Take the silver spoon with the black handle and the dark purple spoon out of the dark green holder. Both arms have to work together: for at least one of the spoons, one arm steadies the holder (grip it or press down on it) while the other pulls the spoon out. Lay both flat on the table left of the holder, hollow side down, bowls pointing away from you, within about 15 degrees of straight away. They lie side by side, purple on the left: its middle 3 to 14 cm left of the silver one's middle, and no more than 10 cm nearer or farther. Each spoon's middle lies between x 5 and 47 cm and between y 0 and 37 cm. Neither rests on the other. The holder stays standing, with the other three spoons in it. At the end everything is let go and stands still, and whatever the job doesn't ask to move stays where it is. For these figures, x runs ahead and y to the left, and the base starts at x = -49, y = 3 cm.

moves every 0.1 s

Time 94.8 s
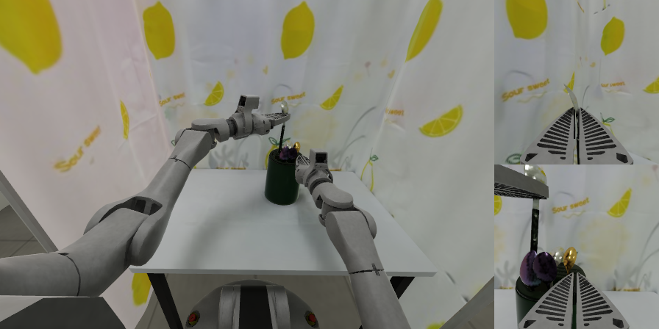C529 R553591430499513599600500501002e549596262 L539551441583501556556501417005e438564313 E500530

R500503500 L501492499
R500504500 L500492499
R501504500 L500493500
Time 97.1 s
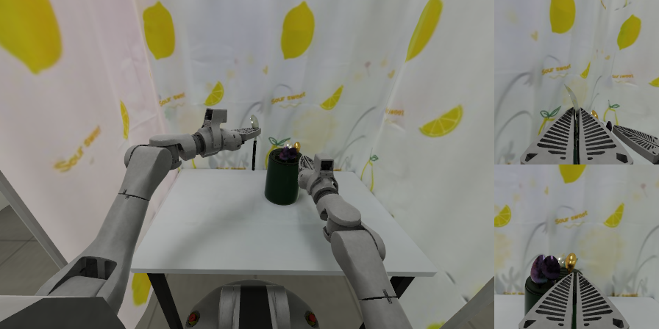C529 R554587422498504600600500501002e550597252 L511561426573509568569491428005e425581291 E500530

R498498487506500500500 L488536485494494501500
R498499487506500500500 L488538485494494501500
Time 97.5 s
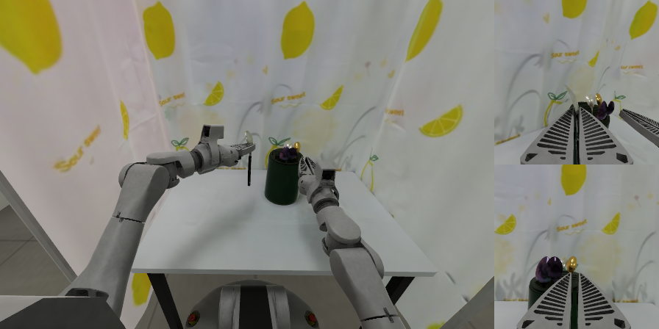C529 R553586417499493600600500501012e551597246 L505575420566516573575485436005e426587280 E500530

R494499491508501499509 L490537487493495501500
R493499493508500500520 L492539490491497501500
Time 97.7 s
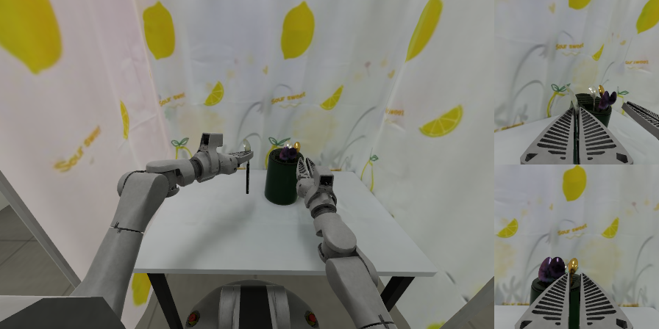C529 R552586416499489599600500501017e551597244 L504580418564519574577483438005e427589277 E500530

R493498495510500500519 L494540493489498501500
R493498496509500499511 L495536496490498500500
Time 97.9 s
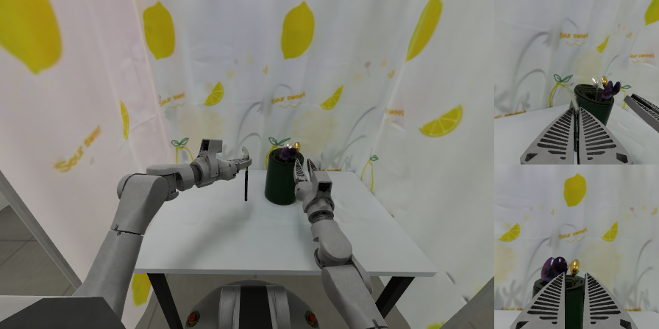C529 R551586415500483599600500500033e550597244 L503588417563524574578480441005e427589276 E500530

R492495498509500499515 L498537497488499500500
R491493500510500500513 L500540498486499499500
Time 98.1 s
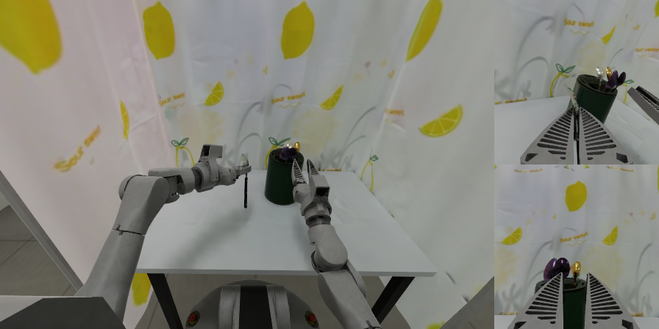C529 R550586414500476597600500500043e550597246 L502597416562532572578473444005e428589277 E500530

R491494500509500500507 L500533500488500499500
R490493503509500500500 L501533500487500499500
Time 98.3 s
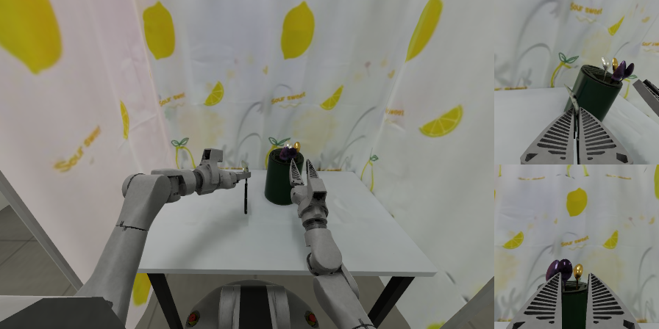C529 R548586414500472596600500500046e550597249 L502602416562536570578469446005e429589278 E500530

R488493505509500500500 L500536500484500499500
R491493504507500500500 L501524501489500500500
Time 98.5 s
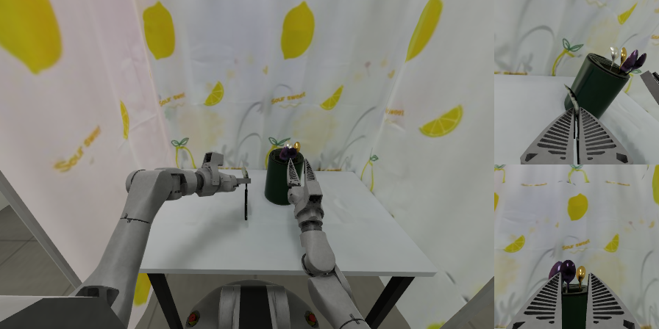C529 R547586415500466594600500500046e549597253 L502610416562543565578463450005e430588282 E500530

R493492505506500500500 L500520501489500500500
R492492507506500500500 L501527500484500499500
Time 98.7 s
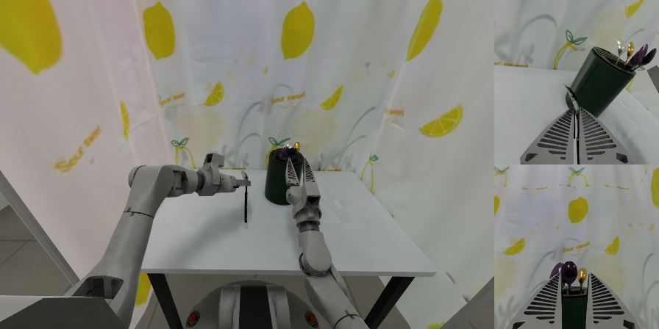C529 R546586415500463593600500500046e549596256 L502613416562547562578460452005e430586285 E500530

R492492509505499500500 L501530500481500499500
R495492509503499500500 L501528501482500499500
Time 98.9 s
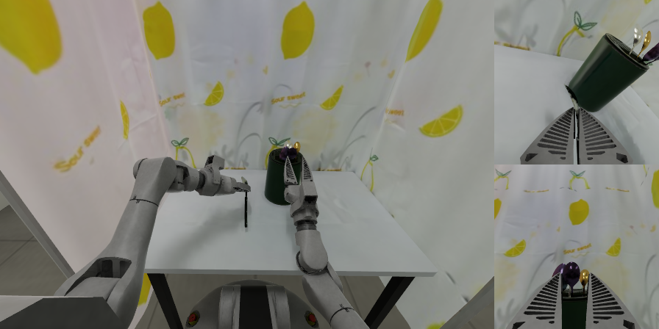C529 R544585417500460592600500500046e548596260 L502620416563555555578453459005e431583291 E500530

R497492509 L501526501483500499500
R498493508 L501523501484500499500
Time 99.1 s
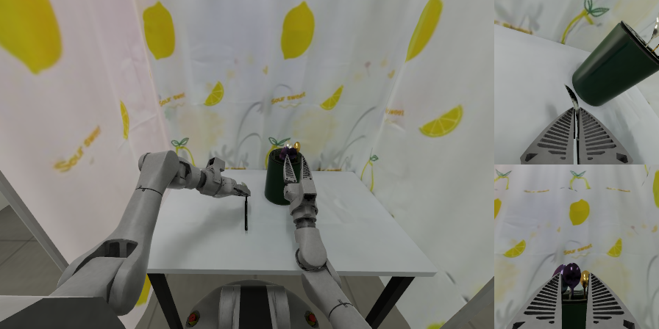C529 R544584419500460592600500500046e548595262 L502626416563561548577447465005e432579298 E500530

R498494505 L501513501490500499500e495480521
R499495505 L501510501492500499500e494481518
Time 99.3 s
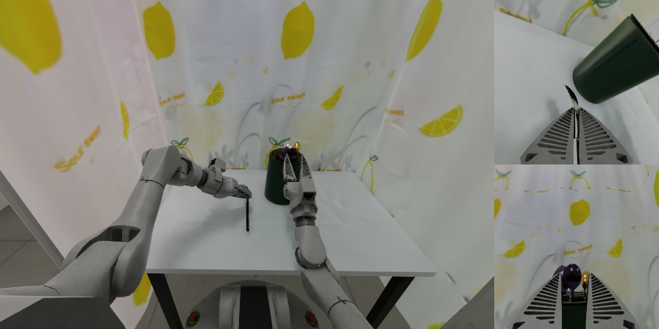C529 R544584420500460591600500500046e548595264 L503630415564564542576443470005e432573303 E500530

R499495507 L495516502491500500500
R499495506 L497511502493500500500
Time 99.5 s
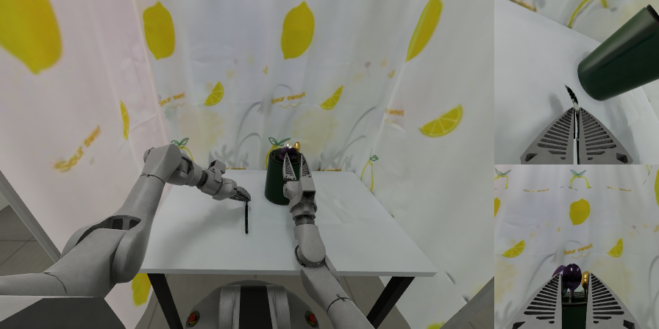C529 R544584421500460592600500500046e548595265 L502633415564566538576442473005e431570306 E500530

R499495505 L499507502495500500500
R499495505 L500508501495500500500
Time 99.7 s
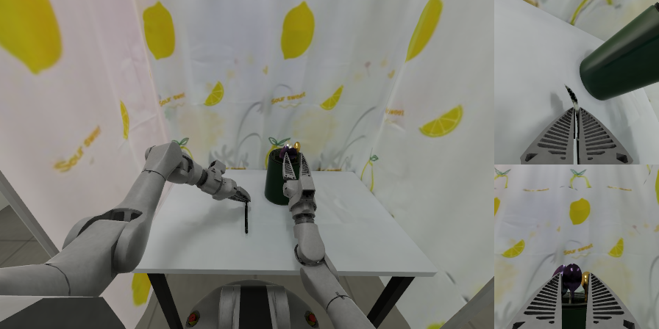C529 R544583422500460592600500500046e548595266 L502635415565568535576440476005e431567309 E500530

R499495504 L500508501496500500500
R499495504 L500507502497500500500
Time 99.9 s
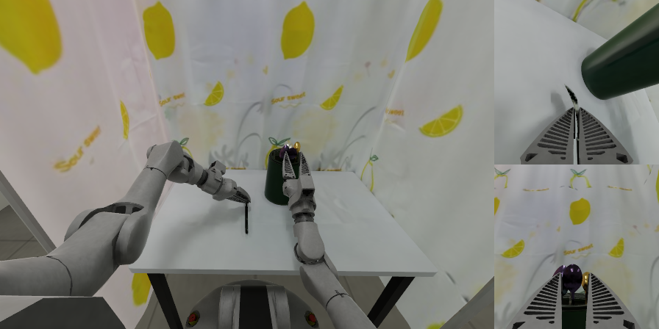C529 R544583423500460591600500500046e548594267 L502636416565568534576439477005e431565311 E500530

R500496502 L499505501
R500496502 L499505501497500501500e496487508
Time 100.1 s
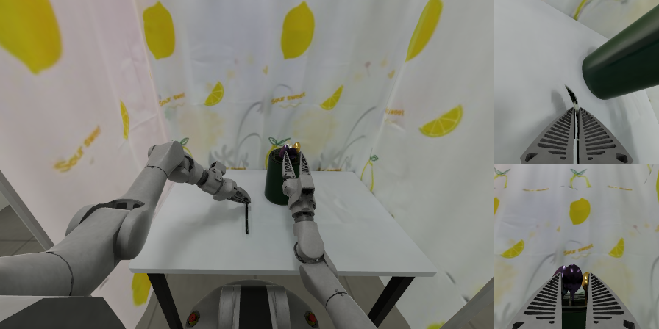C529 R544583424500460591600500500046e548594267 L503637415565569532576439478005e431563312 E500530

R500496503 L499507500496500501500e496483510
R500496504 L495507503497499500500
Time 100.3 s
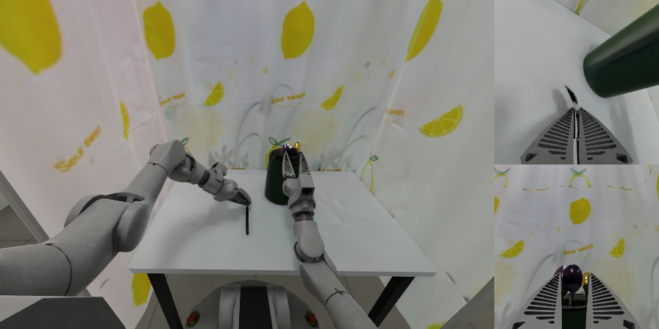C529 R544583424500460591600500500046e548594268 L503638415565570530576438480005e431560314 E500530

R500496503 L496504502
R500496501 L498502501
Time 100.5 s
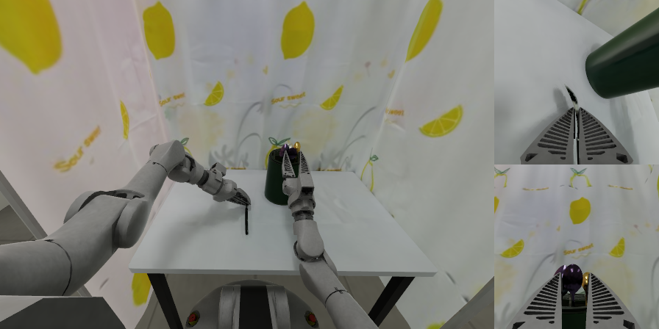C529 R544583425500460592600500500046e548594268 L502639416565570530576438481005e431558315 E500530

R500496500
R500496500
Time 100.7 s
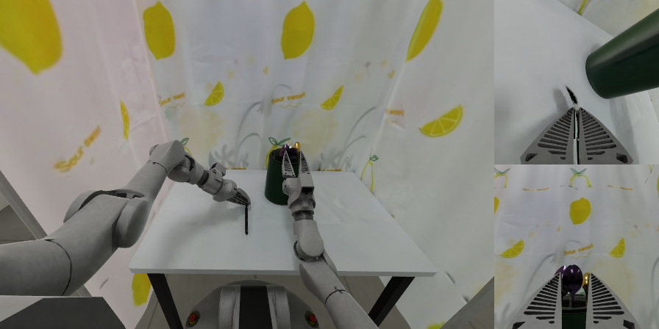C529 R544583425500459591600500500046e548594268 L502639416565570530576438481005e431558315 E500530

R500497500
R500498500
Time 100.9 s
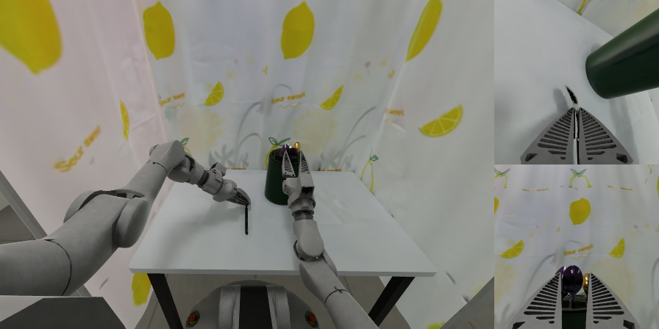C529 R544582425500459591600500500046e548594268 L502639416565570530576438481005e431558315 E500530

hold
hold
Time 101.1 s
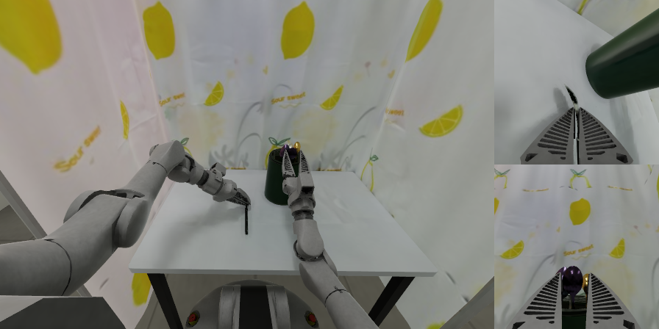C529 R544582425500459591600500500046e548594268 L502639416565570530576438481005e431558315 E500530

hold
hold
R499499500500500500479 L500500500500500501524
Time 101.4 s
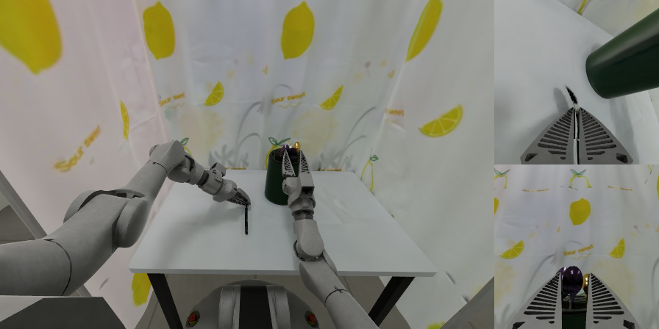C529 R543582425500459591600500500041e548594268 L502639416565570530576438481010e431558315 E500530

R498499500500500500479 L500500500500500501524
R497500500500500499491 L501499500500500500514
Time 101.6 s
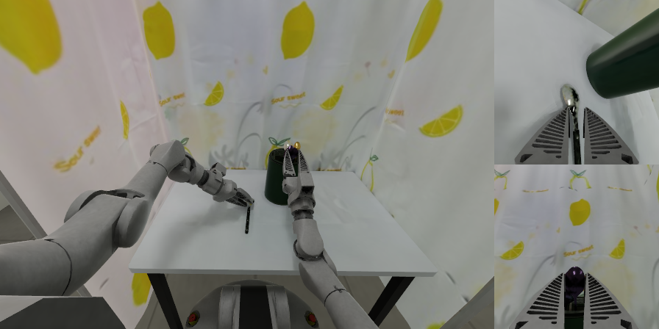C529 R543581425500459591600500500035e548594268 L502639416565570530576438481026e431558315 E500530

R496501500500500499491
R496497499500500500491 L494497500
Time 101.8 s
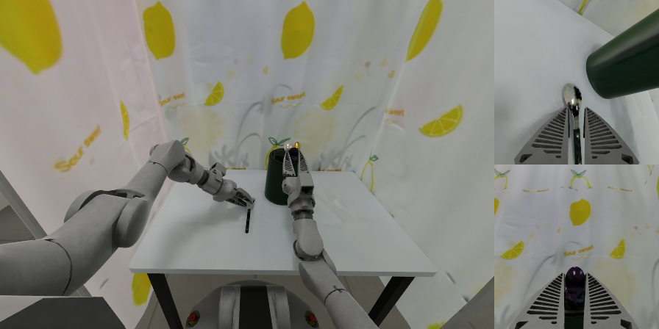C529 R543581425500459591600500500035e548594268 L502639416565570530576438481027e430558315 E500530

R495493498 L488494501e490491502
R495488496 L479490511501498502500e489490502
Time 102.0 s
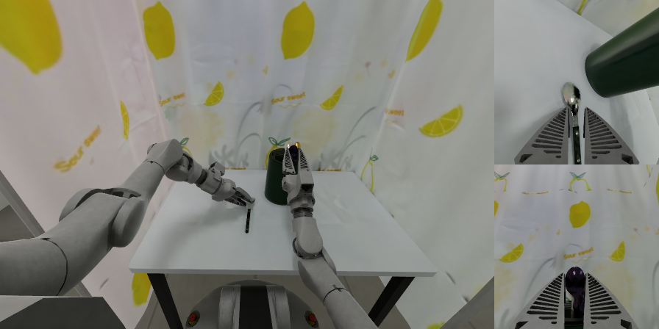C529 R543578424500458591600501500035e547594267 L500637416565570530576438481027e429557315 E500530

R494485494 L469488522503495505500
R494490495 L480491515503496503500
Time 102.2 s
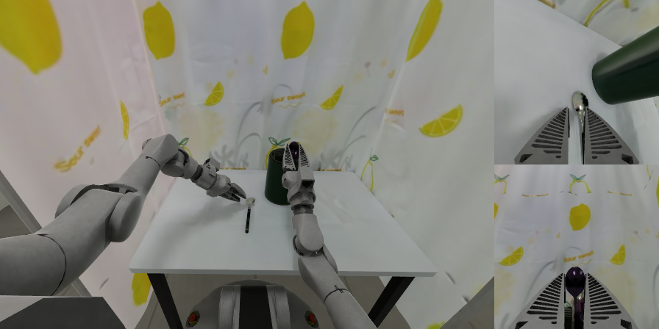C529 R543574423500458591600501500035e547595265 L494635420562571534579441482027e428556316 E500530

R495488494 L484492517503496504500
R495480492 L481493523504494506500e497498500
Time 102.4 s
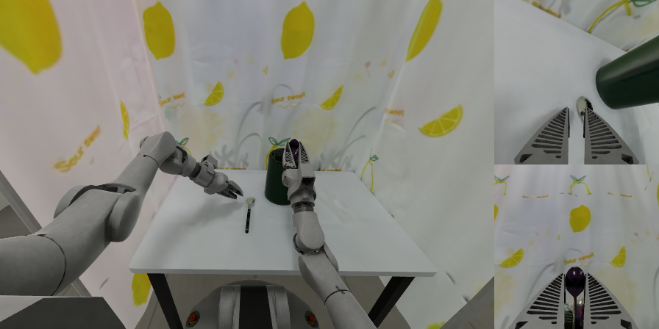C529 R542571422500458591600501500035e547595263 L491634424558573537581444484027e427556315 E500530

R495475490 L480488527505493506500
R495474490 L478487529506493506500
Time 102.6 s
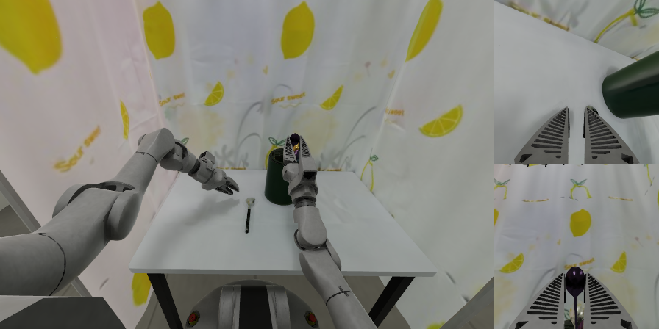C529 R542566421500458591600501500035e546595260 L487632428554574541584447485027e427555316 E500530

R495472490 L480486530506493506500
R495472490e503502486 L481486530506492506500
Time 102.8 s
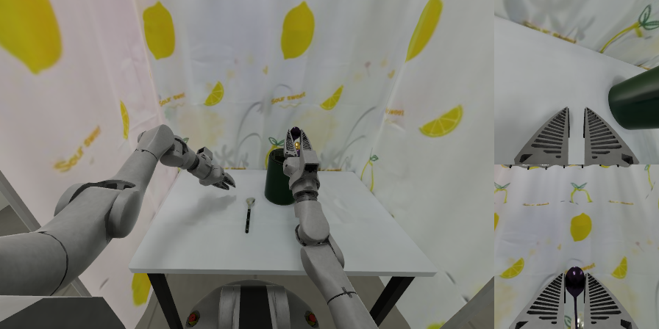C529 R541558419500458591600501500035e546596257 L481629435547574548587453489027e428555316 E500530

R495471490e504502488 L481483530506492506500
R498471491 L482483529505493506500e501491505
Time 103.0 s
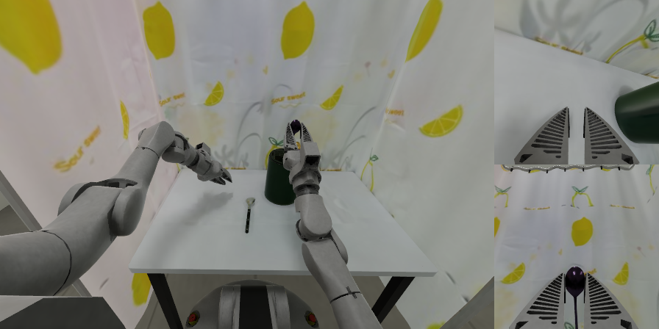C529 R540551417500458591600501500035e547596255 L477627440540575553590457492027e429555317 E500530

R498471491 L483482528505494506500e500488507
R497464493 L478474532506492507500
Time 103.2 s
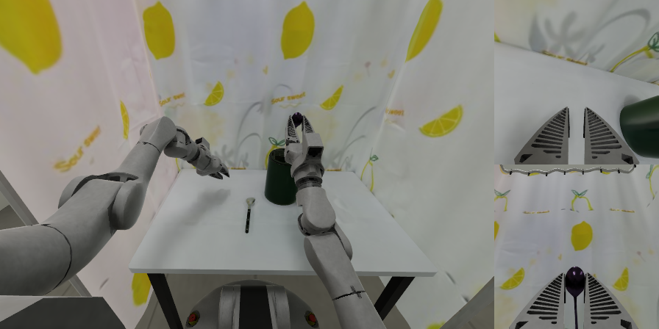C529 R540544415500458591600501500035e546596253 L473623446534574557592462495027e429552318 E500530

R497457494 L477467535507491507500
R498460497 L479461536507491507500
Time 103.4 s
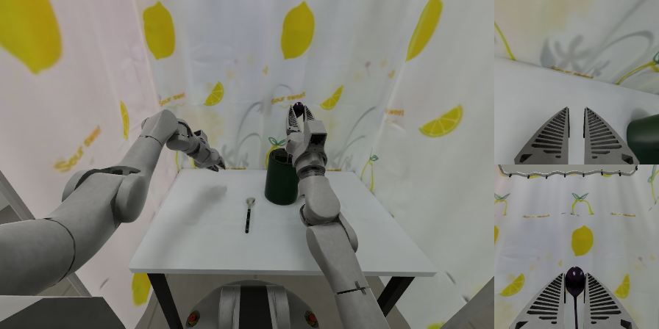C529 R540536414500459591600501500035e545595254 L468616453526573563594467499027e430549320 E500530

R498466499 L479461535506491507500
R498481500e505501507 L487471525505494505500
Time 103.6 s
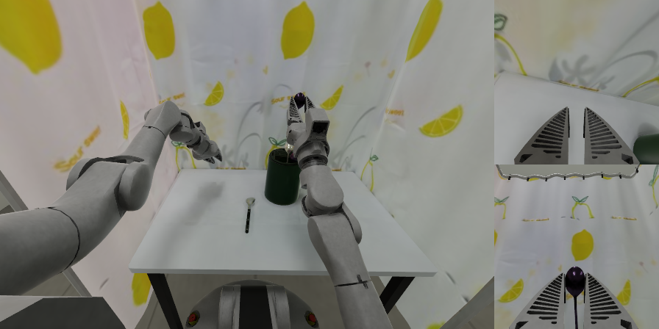C529 R540531414500459591600501500035e544595255 L464611458520572566596471503027e432546322 E500530

R499493500e508502504 L494482514503497503500
L496492507
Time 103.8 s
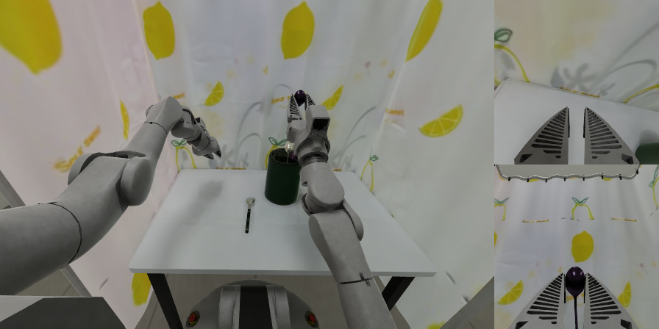C529 R540529414500458591600500500035e546596256 L463607461517571568596473505027e433544323 E500530

L496494506501499501500
R499501500 L497494506
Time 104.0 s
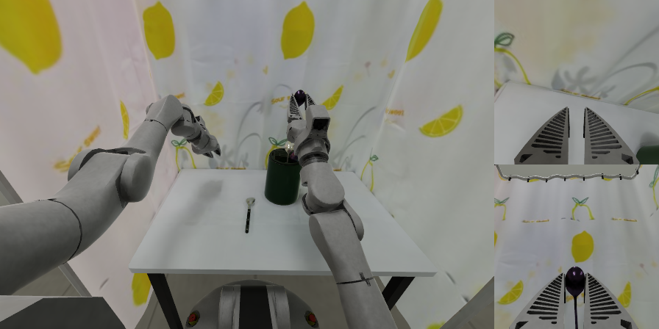C529 R540529414500458591600500500035e546596256 L462605462516571569596473505027e433542323 E500530

R499501500 L497495505501499501500
L497495505501498501500
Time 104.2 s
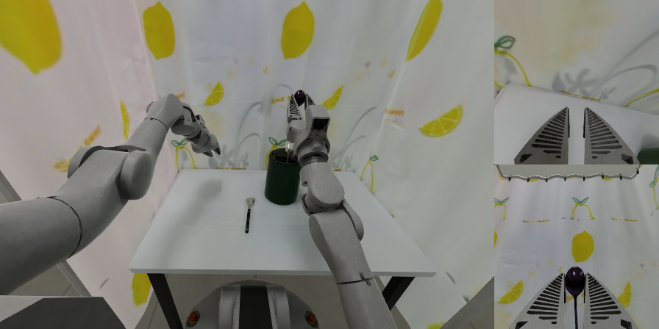C529 R540529414500459591600500500035e546596256 L462605463516571569596474505027e433541324 E500530

L497496505
L498496503
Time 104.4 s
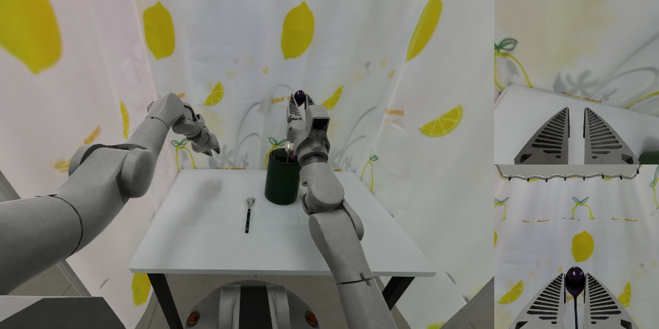C529 R540529414500459591600500500035e546596256 L461604464514570569596474506027e433541324 E500530

L499497502
hold
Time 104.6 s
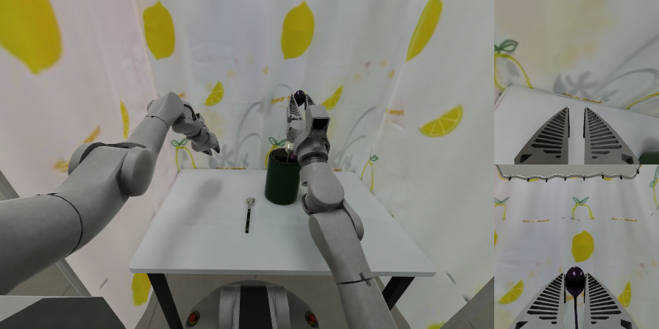C529 R540529414500459591600500500035e546596256 L461603464514570570596474506027e433540324 E500530

hold
hold
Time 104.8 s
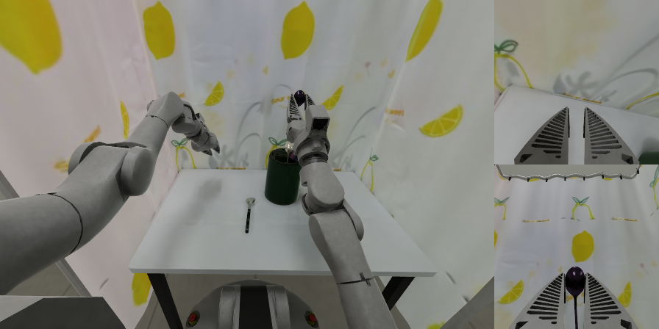C529 R540529414500459591600500500035e546596256 L461603464514570570596474506027e433540324 E500530

hold
R490500506496497500490
R480499512493494501490
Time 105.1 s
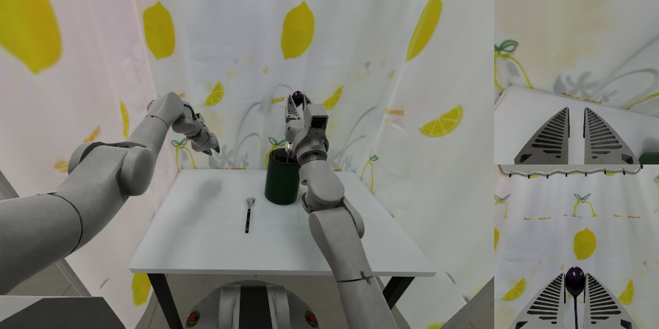C529 R537529416497462593600500503035e545595257 L461603464514570570596474506027e433540324 E500530

R472496516491492502490
R469495518490491502490
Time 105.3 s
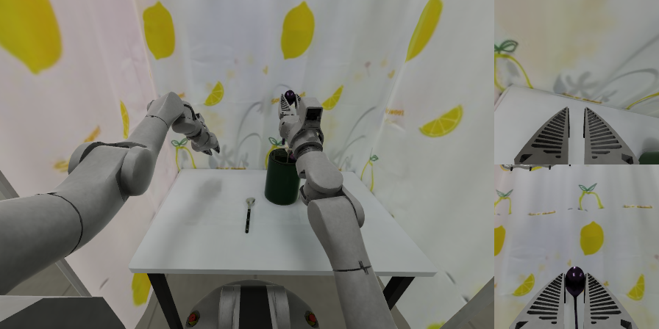C529 R531530419492469595600502509035e544594261 L461603464514570570596474506027e433540324 E500530

R474494514492492501490e499495524
R474499511492492501490e501496522
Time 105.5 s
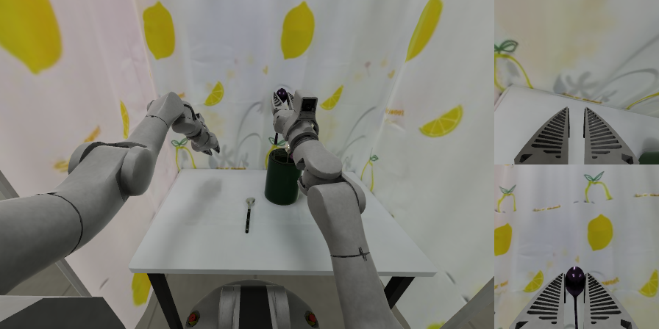C529 R525529422487475596599504515035e543593266 L461603464514570570596474506027e433540324 E500530

R470507511491491501490
R474506509492493501490
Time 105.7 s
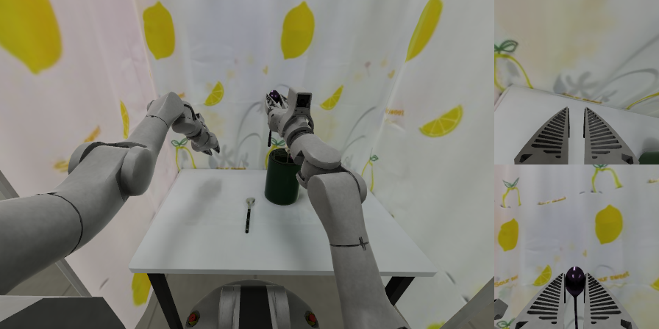C529 R520531424481481596598506520035e542592269 L461603464514570570596474506027e433540324 E500530

R475510507492493502490
R471516505491492502490
